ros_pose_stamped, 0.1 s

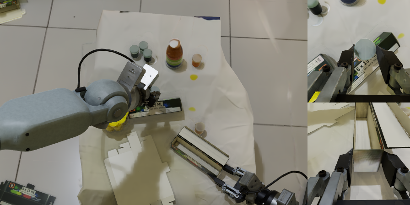R 433 -180 -26, 52 79 -33, 83 -55 -1, 36. L 628 9 81, 49 -32 -81, -55 -84 0, 30. Camera 125 -22 1113, 41 3 -91, 7 -100 0
right_pose: {position: {x: 0.4332, y: -0.1798, z: -0.0259}, orientation: {x: -0.718, y: -0.383, z: -0.509, w: 0.279}}
right_gripper: {position: 0.0363}
left_pose: {position: {x: 0.6281, y: 0.0089, z: 0.0805}, orientation: {x: 0.911, y: -0.270, z: 0.298, w: 0.089}}
left_gripper: {position: 0.0295}

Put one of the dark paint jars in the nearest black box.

right_pose: {position: {x: 0.4331, y: -0.1799, z: -0.0257}, orientation: {x: -0.718, y: -0.383, z: -0.510, w: 0.280}}
right_gripper: {position: 0.0326}
left_pose: {position: {x: 0.5928, y: -0.0130, z: 0.0753}, orientation: {x: 0.911, y: -0.274, z: 0.295, w: 0.091}}
left_gripper: {position: 0.0147}
